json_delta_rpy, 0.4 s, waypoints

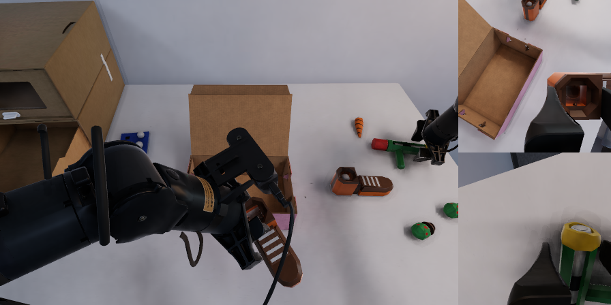R 493 -474 21, 29 -7 -96, -93 20 -29, 54. L 200 3 216, 30 -52 -80, -90 -43 -6, 44. Camera 10 31 575, 65 1 -76, -1 -100 -1

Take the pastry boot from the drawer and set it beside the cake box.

{"right": {"position": {"x": -1.0, "y": 1.1, "z": -2.0}, "rotation": {"roll": 0.4, "pitch": 0.0, "yaw": 0.1}, "grip": 0.55}, "left": {"position": {"x": 8.4, "y": -54.9, "z": -105.2}, "rotation": {"roll": 12.5, "pitch": 9.1, "yaw": -1.9}, "grip": 0.31}}
